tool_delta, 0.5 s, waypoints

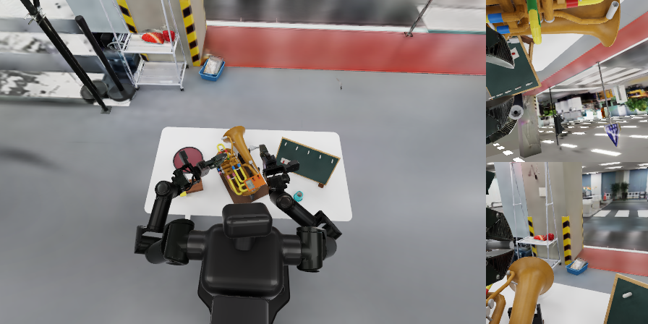R 84 1112 676, -26 35 90, 7 94 -34, 9. L -99 1146 636, 79 21 58, 27 -96 -2, 38. Camera 1415, -1 88 47, 100 1 0

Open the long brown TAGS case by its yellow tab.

R537536464497495472491 L496463457524496518490
